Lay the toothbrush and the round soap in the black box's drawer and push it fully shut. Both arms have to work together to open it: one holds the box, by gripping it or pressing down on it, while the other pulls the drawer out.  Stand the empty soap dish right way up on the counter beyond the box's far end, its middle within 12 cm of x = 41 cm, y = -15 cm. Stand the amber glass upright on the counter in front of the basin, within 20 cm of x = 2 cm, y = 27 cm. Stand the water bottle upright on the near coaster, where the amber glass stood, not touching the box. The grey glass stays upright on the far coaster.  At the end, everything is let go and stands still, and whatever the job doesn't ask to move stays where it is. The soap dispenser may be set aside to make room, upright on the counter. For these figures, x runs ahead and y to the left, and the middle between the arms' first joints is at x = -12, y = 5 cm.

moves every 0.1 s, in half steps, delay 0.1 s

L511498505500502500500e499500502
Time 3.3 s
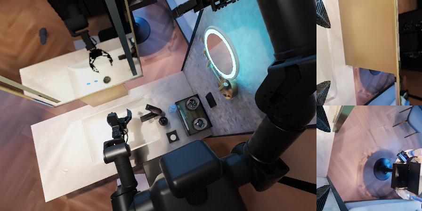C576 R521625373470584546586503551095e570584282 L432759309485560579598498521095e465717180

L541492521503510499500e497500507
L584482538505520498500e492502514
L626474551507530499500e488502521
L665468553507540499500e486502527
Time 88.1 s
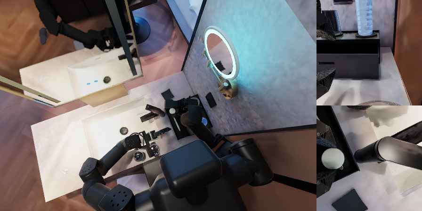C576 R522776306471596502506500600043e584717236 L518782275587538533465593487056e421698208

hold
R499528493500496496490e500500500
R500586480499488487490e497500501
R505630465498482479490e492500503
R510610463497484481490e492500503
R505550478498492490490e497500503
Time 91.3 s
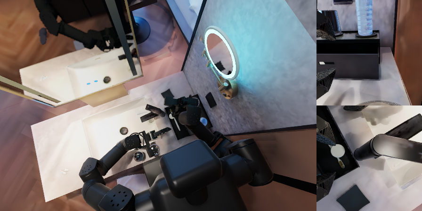C576 R522770307473596503513500599053e582717239 L518782275587538533465593487056e422698209

L528500511
L556500521
L564496523
L562496524
L558500526
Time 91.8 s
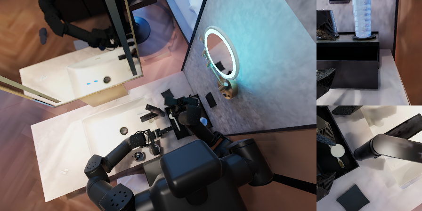C576 R522770307473596503513500599053e582717239 L529782278586538532464592487056e427701212

L559496525
L535496516
L529496513
L529498513
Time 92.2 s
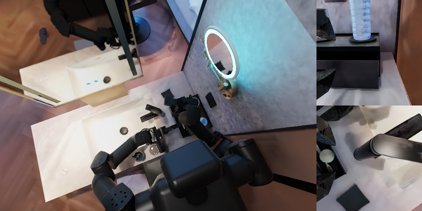C576 R522770307473596503513500599053e582717239 L536782281587538532464592487056e431704215

L534496513
L526496512
L522498510
L518498508
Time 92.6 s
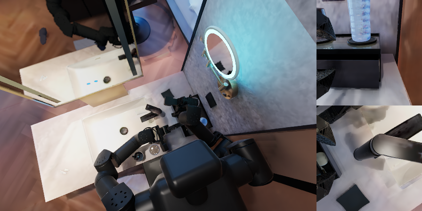C576 R522770307473596503513500599053e582717239 L541782283587538532464592487056e435705217

L518498508
L518498508
L518498508
L513498506
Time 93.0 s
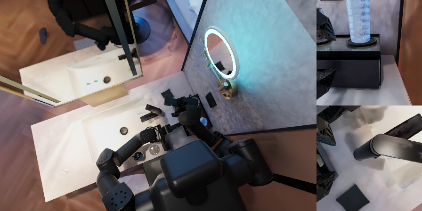C576 R522770307473596503513500599053e582717239 L544782284587538532464593487056e437706218

L506498505
L503498503
L503498503
L504498502
L504498502
L504498502
hold
L507498503
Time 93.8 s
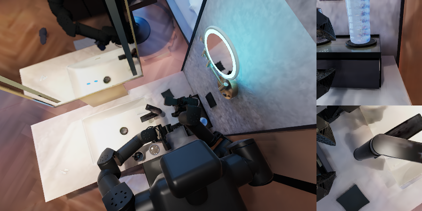C576 R522770307473596503513500599053e582717239 L545782285587538532464593487056e438706219

L511498505
L509498504
L507500503
L507500503
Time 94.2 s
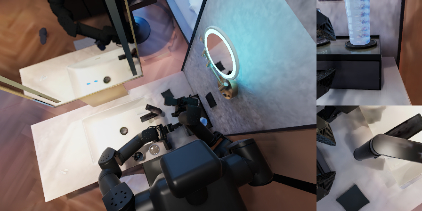C576 R522770307473596503513500599053e582717239 L547782285587538532465593487056e438706219

L509500504
L511500505
L500500500
L500500500
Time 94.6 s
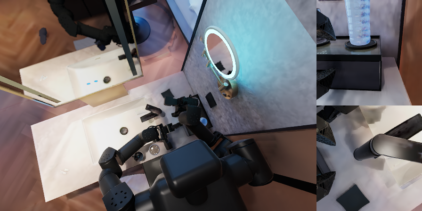C576 R522770307473596503513500599053e582717239 L547782286587538532465593486056e439706219

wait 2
L493494497
L484486493
L461468485
L441458480
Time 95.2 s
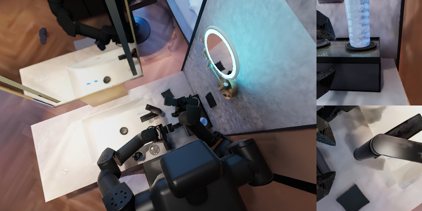C576 R522770307473596503513500599053e582717239 L545778284587537532465593487056e434705217

L435452479
L437450478
L453462483
L467476490
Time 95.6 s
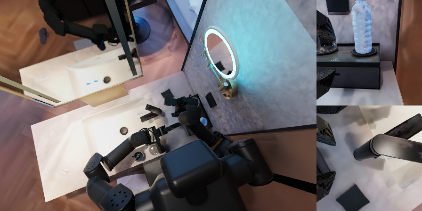C576 R522770307473596503513500599053e582717239 L534770281587537533465593487056e425700212

L485490493
L493498497
hold
hold
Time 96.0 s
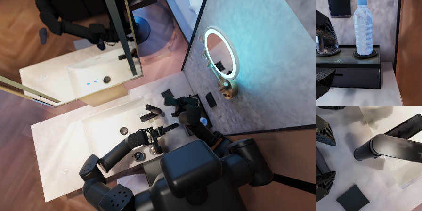C576 R522770307473596503513500599053e582717239 L531768280587537533465593487056e422698210

L496502498
L496502498
hold
hold
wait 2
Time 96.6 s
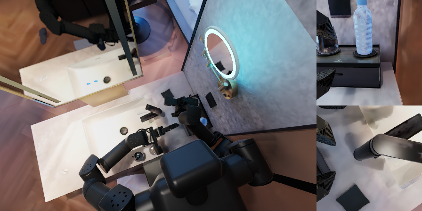C576 R522770307473596503513500599053e582717239 L531768280587538533465593487056e422698210

hold
hold
hold
hold
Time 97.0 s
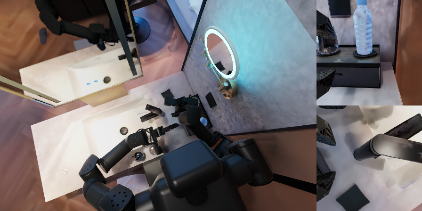C576 R522770307473596503513500599053e582717239 L531768280587538533465593487056e422698210

hold
hold
hold
hold
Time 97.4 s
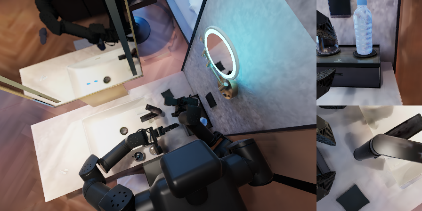C576 R522770307473596503513500599053e582717239 L531768280587538532465593487056e422698210

hold
hold
hold
hold
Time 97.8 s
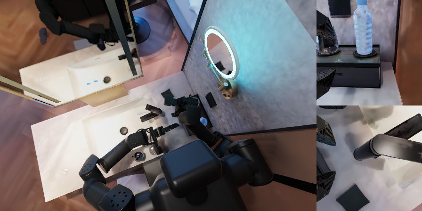C576 R522770307473596503513500599053e582717239 L531768280587538532465593487056e422698210

done
